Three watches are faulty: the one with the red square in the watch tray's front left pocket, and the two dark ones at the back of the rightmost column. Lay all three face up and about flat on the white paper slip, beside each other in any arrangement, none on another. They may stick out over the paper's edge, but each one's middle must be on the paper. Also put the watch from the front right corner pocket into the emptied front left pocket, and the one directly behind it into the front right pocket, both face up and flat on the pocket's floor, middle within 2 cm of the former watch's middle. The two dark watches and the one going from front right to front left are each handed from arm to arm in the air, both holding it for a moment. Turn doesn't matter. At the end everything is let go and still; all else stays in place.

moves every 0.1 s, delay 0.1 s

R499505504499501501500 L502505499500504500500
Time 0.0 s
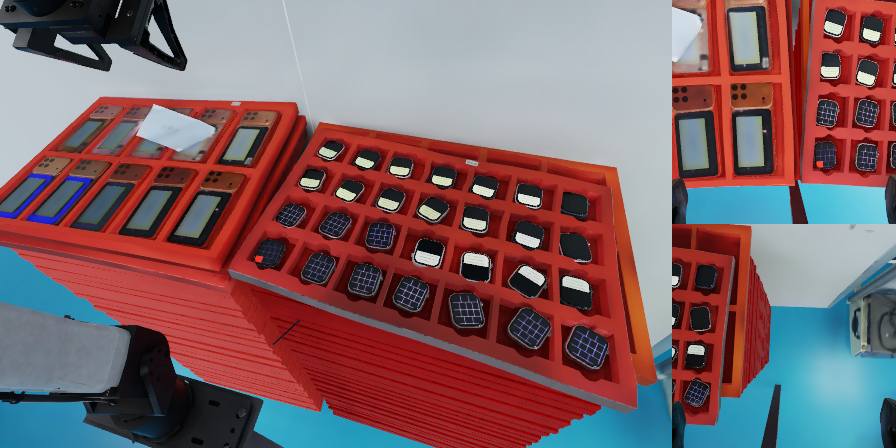C550 R612539296512589544597499476098 L443540344513590542596499472098

R497510507 L504510497500509501500
R493523518496504503500 L511523493500521501500
R490534528494506504500 L517531490501532501500
R487547540492509505460 L523541486502544501460
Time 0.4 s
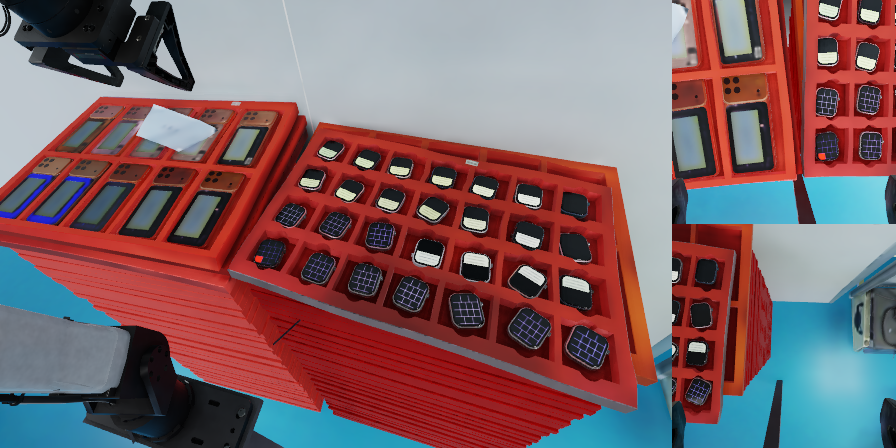C550 R609545299509591540597501476098 L444548341517592535591499459098

R487555546491511505460 L527546486504552500460
R487558549491513505460 L530550487505557500467
R488558551492515505479 L531550487505560499487
R487557552492516505489 L532549488506562498493
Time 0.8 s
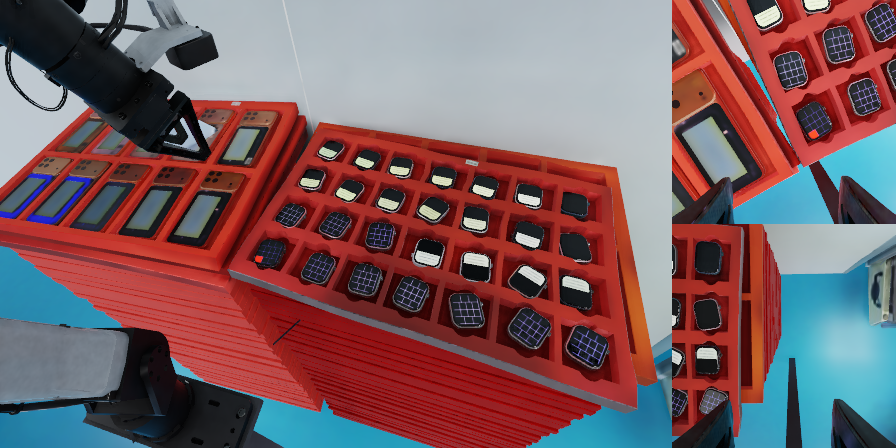C550 R603562311505596527595503470045 L449564335527594521567497425050

R486558552492515505500 L534551487505563498500
R485557551492515505500 L532552487504563498500
R485553554493515505500 L530551486503562498500
R484552553494515505500 L524549489503549497500
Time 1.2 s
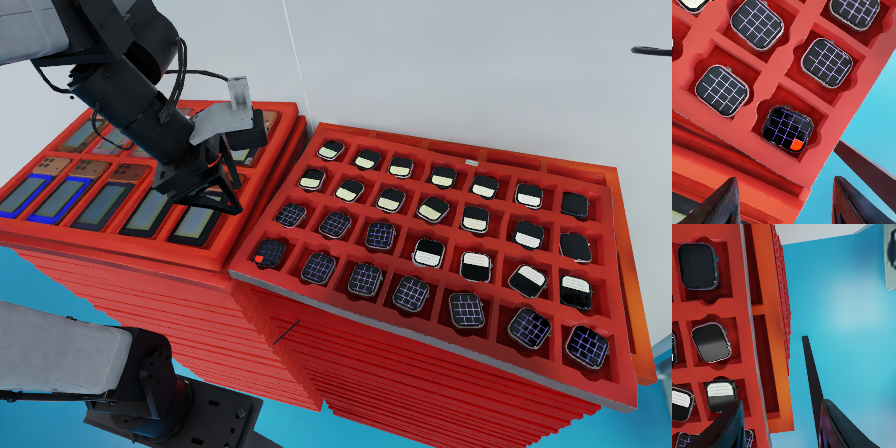C550 R598587328501599510590503457039 L459585330533594498505496400047

R483554550493514506500 L519549491503535496500
R486554535495510505500 L512538494503520495500
R489552522498507503500 L509528499503511495500
R493537510500504502500 L508513503503506495500
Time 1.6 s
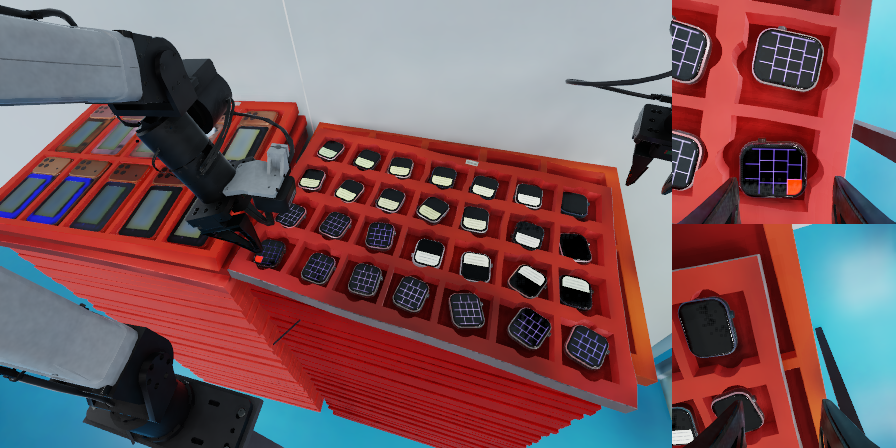C550 R595606340499600503585503448039 L462599327532594490478498403047

R495527505 L507505502501504496500
R496517504 L507501499500503496500
R496512501 L506500496498502497500
R496509499 L506500494497502497500
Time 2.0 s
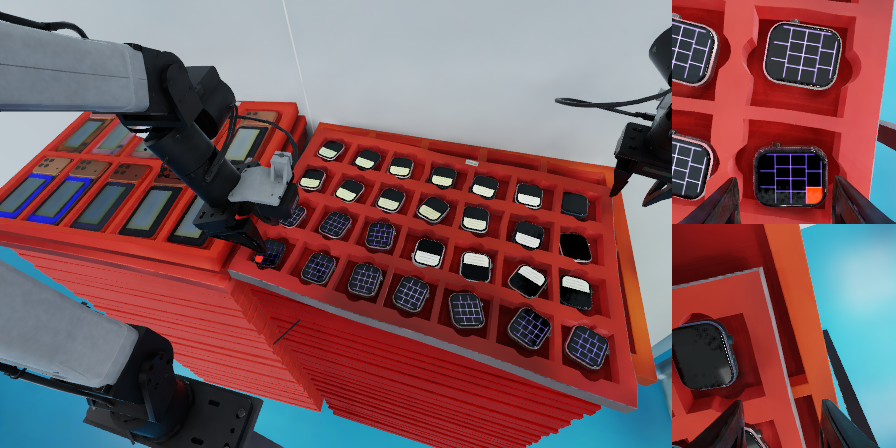C550 R595611342499600505584504447039 L462600329533594493476502403047

R496508497 L505500493497501497500
R495508496497501501500 L504500493497501497500
R495508495497501501500 L503500494497501498500
R496507495497500501500 L502500495497500499500
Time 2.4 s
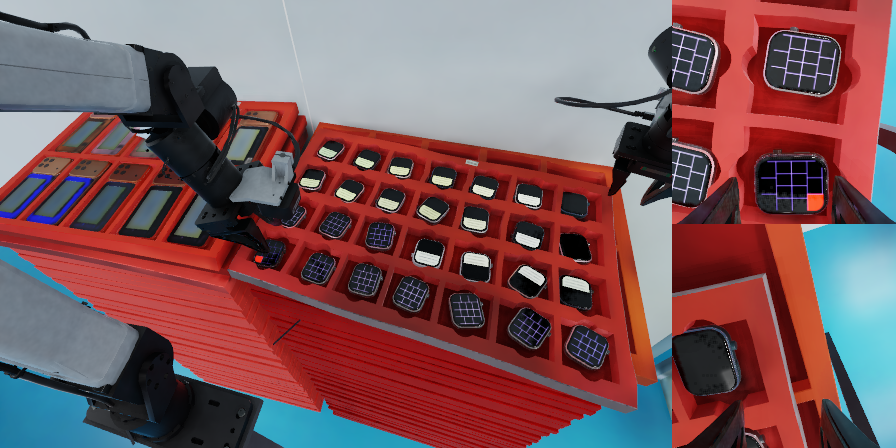C550 R594611342499600506584504446039 L463600329534594493475502403047

R496505496 L501500496
R498502498 L500500498
hold
hold
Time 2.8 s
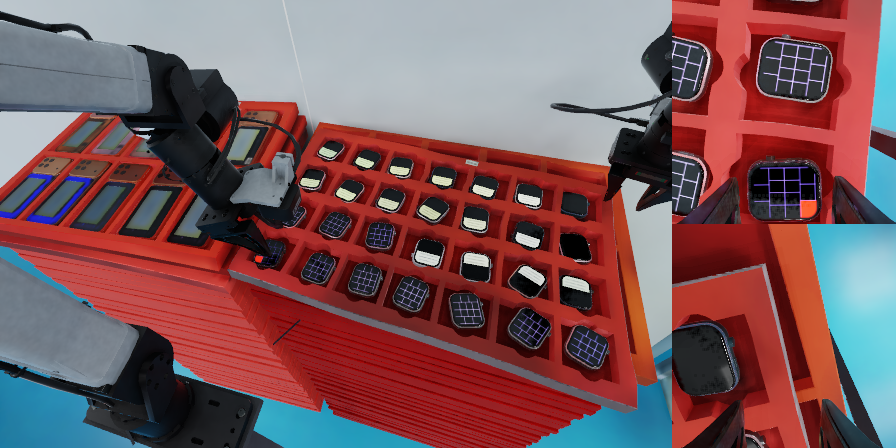C550 R593613342498600504584504446039 L464601327535593490474500403047

hold
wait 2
R500507499 L500504501
R500514498 L500509502
R500521498 L500516502
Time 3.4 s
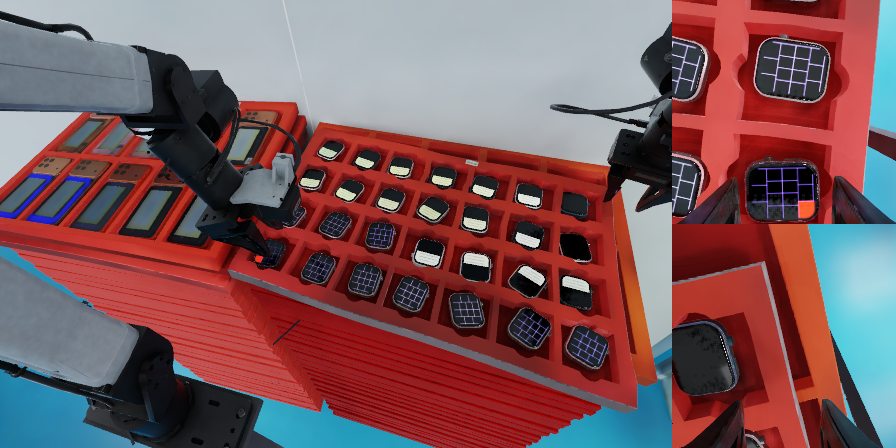C550 R593614341498600503584504446039 L464601327535593490474499403047

R500523501 L500521503
R500522503 L501520504
R500519505 L501518507503500499500
R500511506 L501511507504500499500
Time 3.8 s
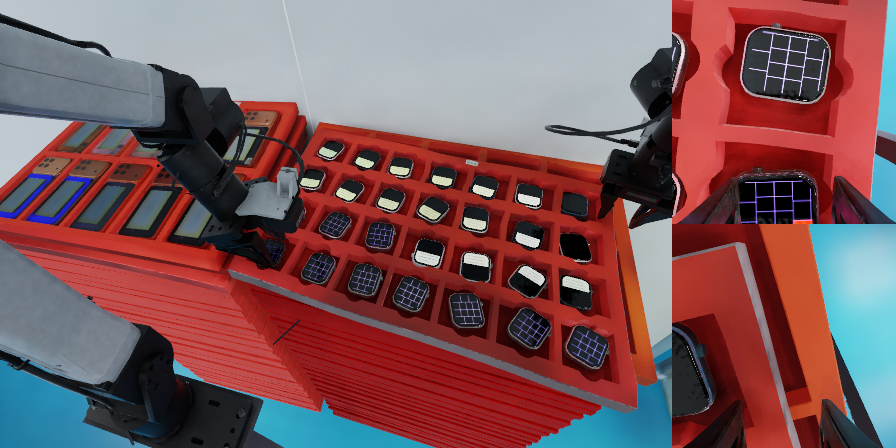C550 R593622339498600501584503446039 L463607326534593488474497403047

R501505506 L501506506504500499500
R501501505 L501502505503500499500
R501500503 L501501505
R501500502 L500501504
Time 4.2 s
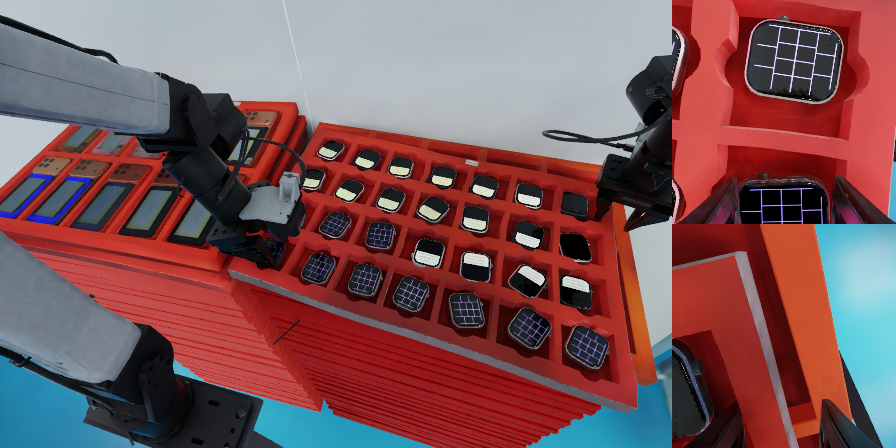C550 R593623340498600503584503446039 L464609327535593489474498403047

L500501503
L500501502
hold
hold
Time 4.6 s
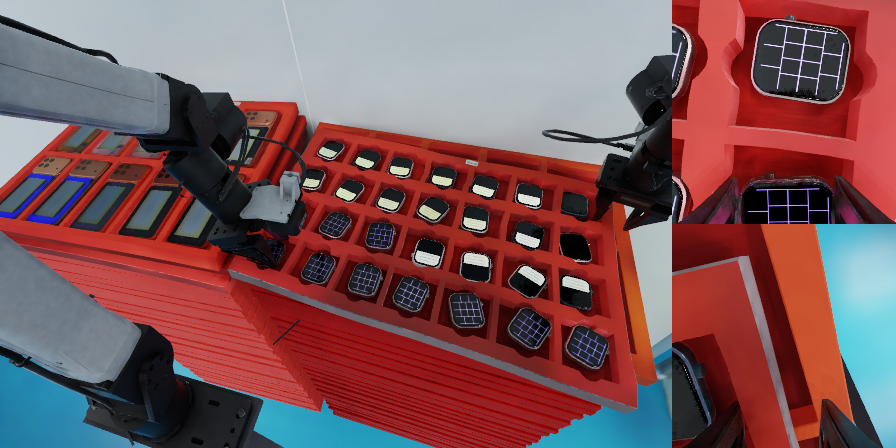C550 R593623340498600504584504446039 L464609328535593490474500403047

hold
R500500500500501500527 L500500500500500500511
R500499500500501500527 L500500500500500500511
R500499500500501500514 L500507499500500500506
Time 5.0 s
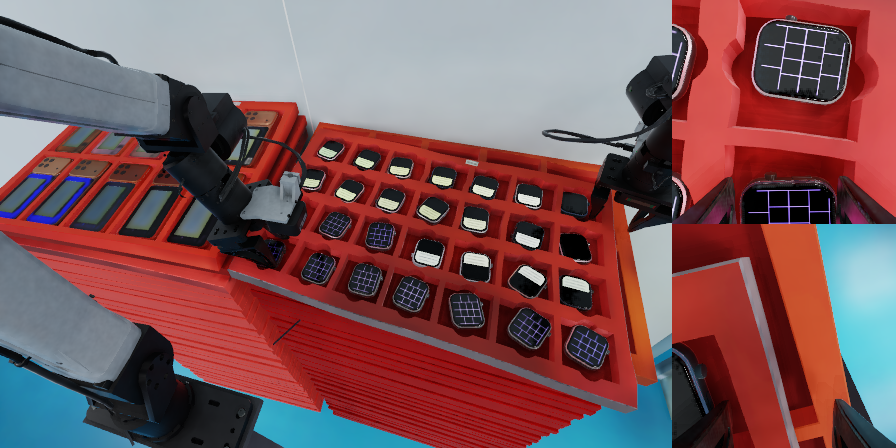C550 R594623340498600503584503446058 L464609328535593490474500403054

R497499502 L500515499
R497499502 L500513500
R497499503 L499510499
R497499502 L499509498
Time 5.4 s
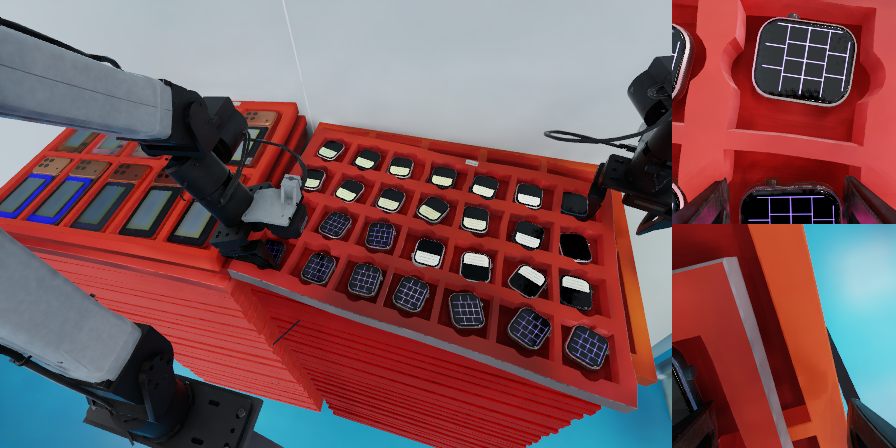C550 R594623340499600503584503445065 L464610328536593491474501403057

R497499502 L499509497
R498499502 L499509497499500502482
R498499502 L498509498499500502482
R498499502 L498506500499500501490
R498499503 L498505499499500502491
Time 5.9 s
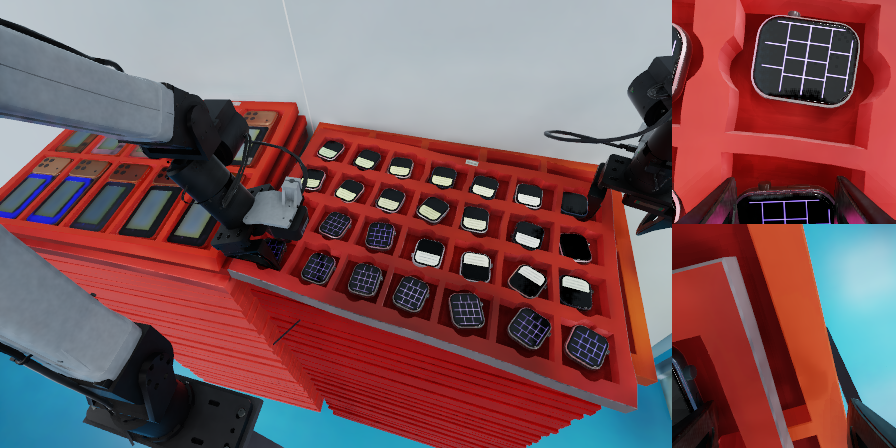C550 R594623340499600503583503445065 L464611328536593491474501403049

R498499502 L498505499499500502491
R500500500500500500500 L500500500500500500490
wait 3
R499500501 L500494500
R497500502501499500500 L500487500
R496499498 L500476500
R494499494 L500465500
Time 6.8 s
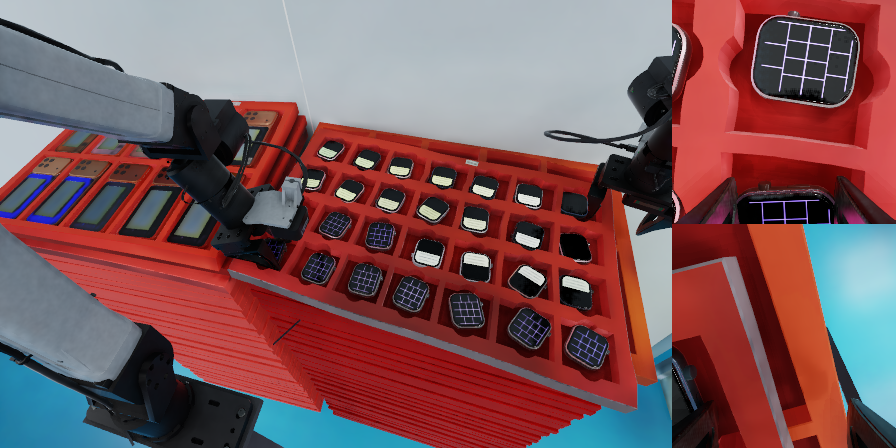C550 R594623340499600503583503445065 L464611327536593490474499403049

R492498490 L501459502
R491493488 L501459502
R492493490 L496469505
R493492492 L492477508
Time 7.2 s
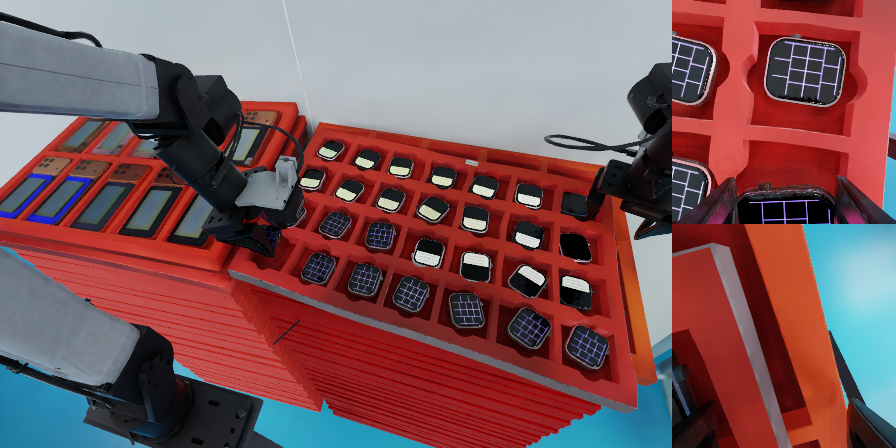C550 R593624338499600506583504444065 L464601329537593491474501403049

R494493493498498501500 L483476524
R494493493498498501500 L475475538
R494493493498498501500 L466470553
R494493493498497501500 L461467558
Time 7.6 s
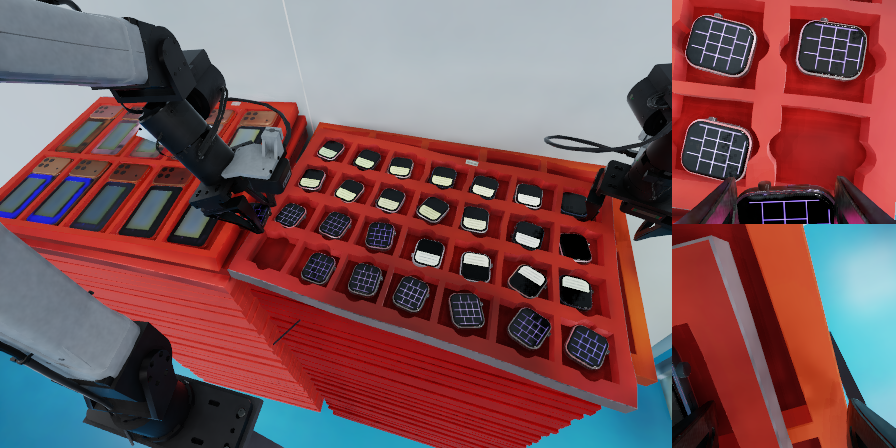C550 R593624338500600506583504444065 L460596338537593492476501403049

R494493493498498501491 L458465558499503501490
R495493495499498501491 L457465555498504501490
R497494495499498501488 L456467551496504501490
R499495494498499501493 L454469548495504502490
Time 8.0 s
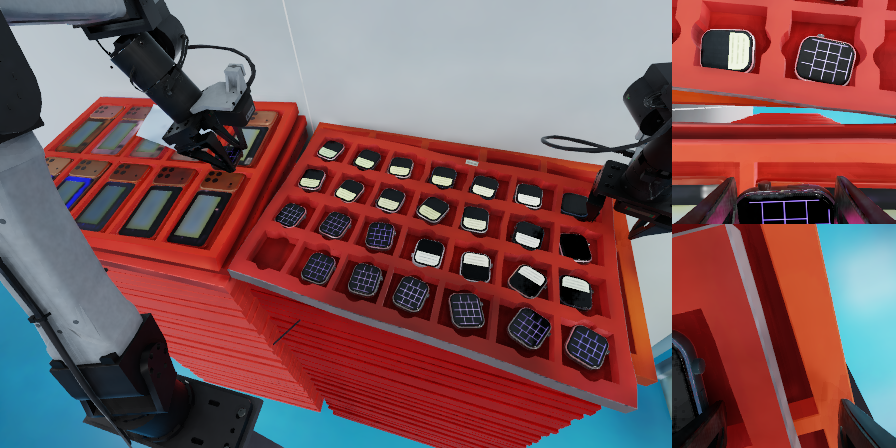C550 R591623338499600506583504445053 L446586366538592496476506403049

R502491498 L455475539494496502490
R506488501 L457482529496487502490
R506489502 L472488505494488501490
R508492502 L485491493493492501490
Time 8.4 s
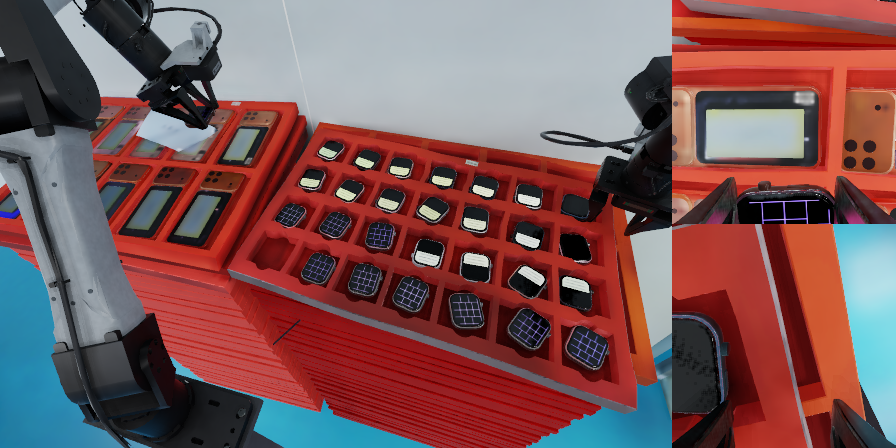C550 R589620337496600504584506446050 L432581383538593502483509402049

R510497503500501497500 L496493488494496501490
R512498505501502496500 L499494491495498501490
R512498505501502496500 L499494493496498501490
R513498505501502496500 L498494494497498501490
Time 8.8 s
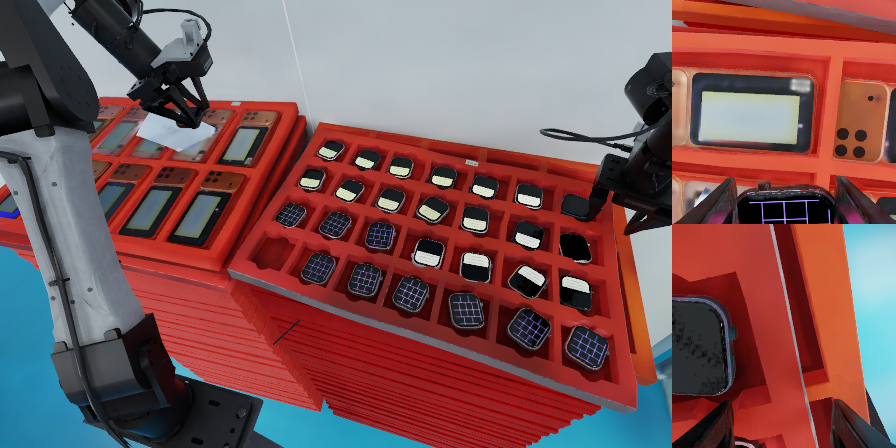C550 R589620336494600502584506447050 L432581382538592500486506401049

R513498509503502496500 L499495493497499501490
R512499510503502496500 L499497492496499501490
R510500508503501496500 L499499491496500501490
R508502506502501497500 L500499491496500500490
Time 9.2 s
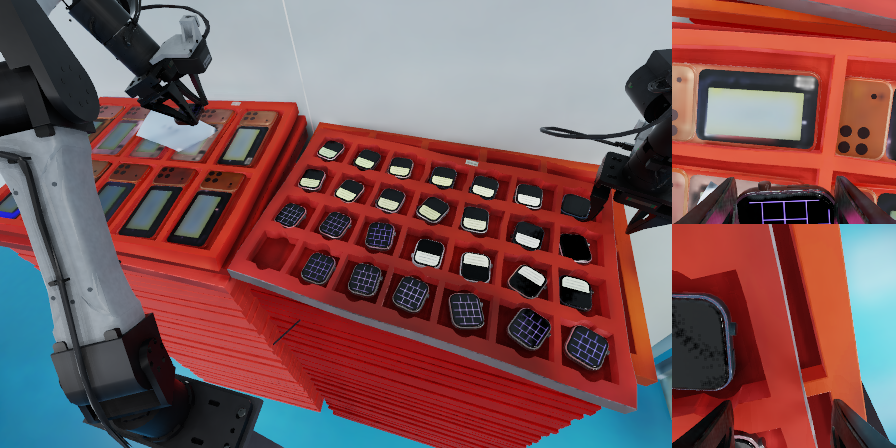C550 R589619337496600503585505447050 L431580382537593502487507401049

R506503503 L501500491495500500490
R504503502 L501499491496500499490
R502503501 L502499491496500499490
R500503500 L502499491496500499490
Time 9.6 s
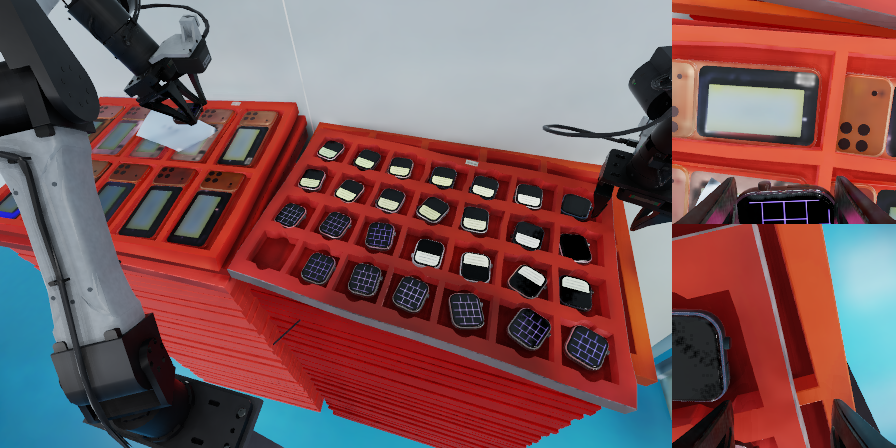C550 R591619338498600504584504446050 L431580382536593502487507401049

R499503500 L502499491496500499490
R499503499 L502499491496500499490
R499503499 L502499491496500499490
R499503499 L502499491496500499490
R499503499 L502499491496500499490
R499503499 L502499491496500499490
R499503498 L502499491496500499490
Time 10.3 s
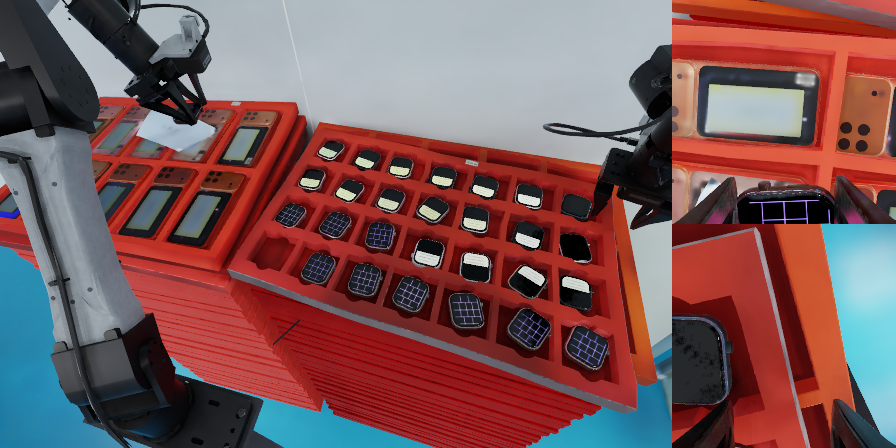C550 R591619338498600504584504446050 L431580382536593502487507401049

R499503498 L502500491496500499490
R499501499 L502500491496500499490
L502499491496500499490
L502499491496500499490
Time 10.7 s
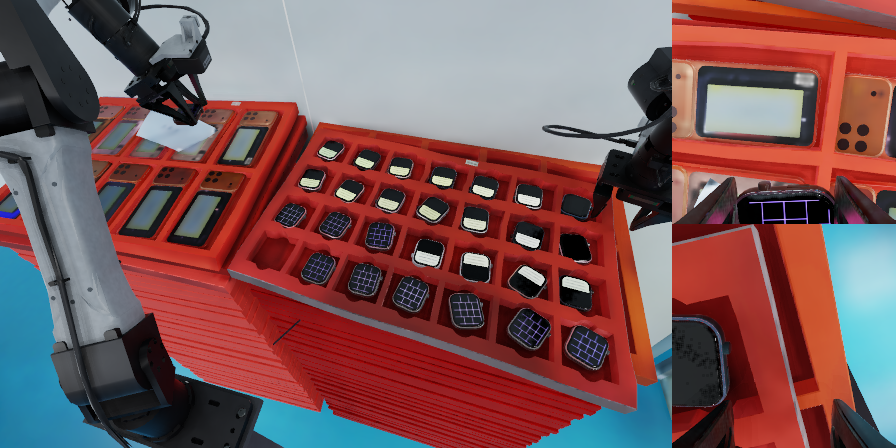C550 R591619338498600504584504446050 L431580382536593501487506401049

L502498492496500499490
L502498492496500499490
R499492499 L494497497493484498490
R499484499 L487495502489468497490
R500478500 L480496509490454497490
R500473500 L476498516493446497490
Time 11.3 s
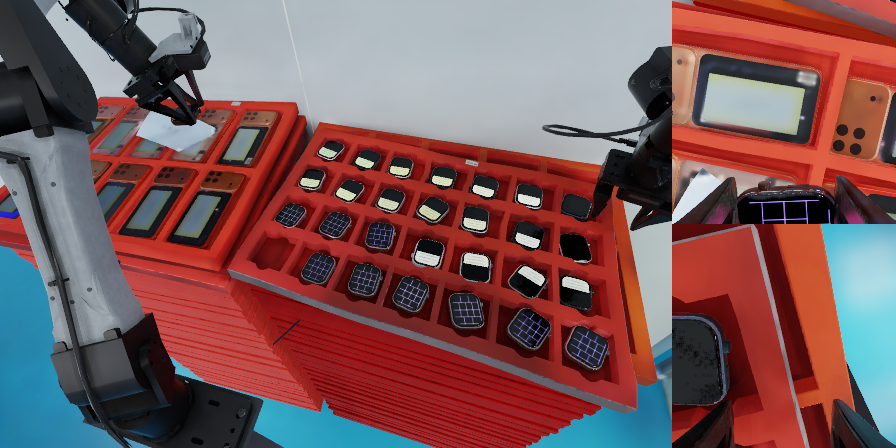C550 R591618338498600503584504446050 L429579382536593502502501400049

R499477500501504500500 L476503521497443498490
R498481500501508500500 L474499534505441502490
R497483502501519501500 L468494551514440508490
R497483505501529500500 L462492562519440512490
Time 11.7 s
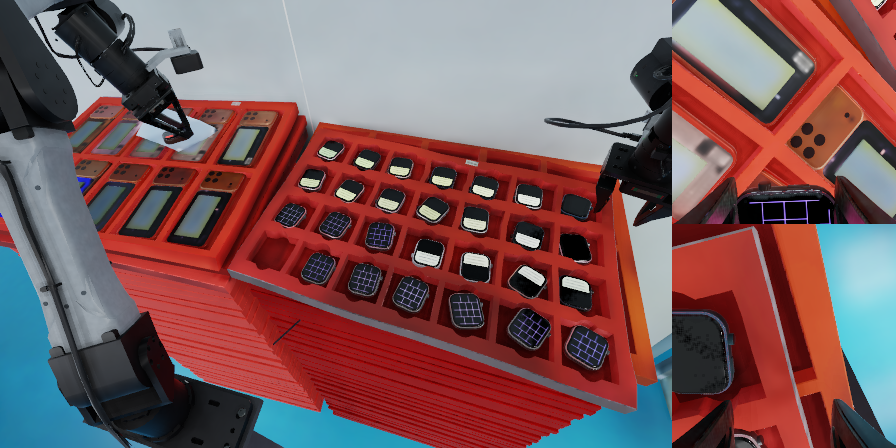C550 R591616338498600502582503443050 L425584377536593499553478418049

R496484508501541500489 L457494566520439514490
R494488508500550500489 L455495567520438514490
R492492506498555500494 L455493565520442514490
R492497504496558500500 L458489563521447514490
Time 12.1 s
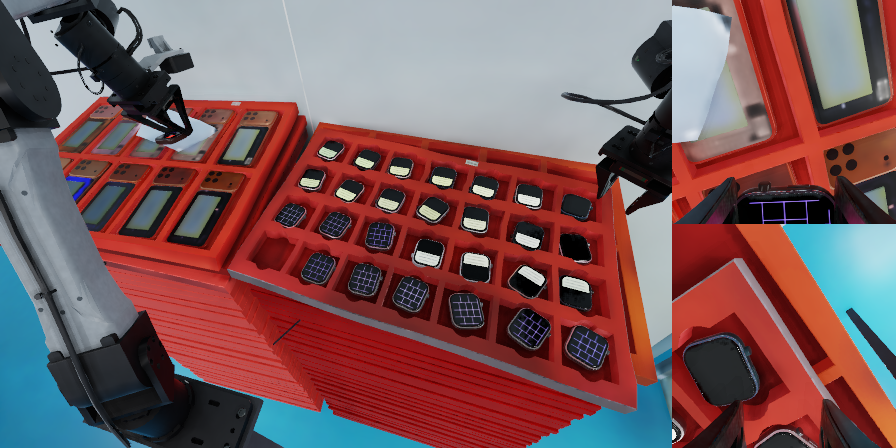C550 R590612342498600505551505414039 L417588382520597511593485466049

R493501503494559500500 L464485559522459513490
R493501502494560500500 L470485555522469512490
R494500500494556500500 L476484550522480510490
R495499498495552500500 L481484548522488509490
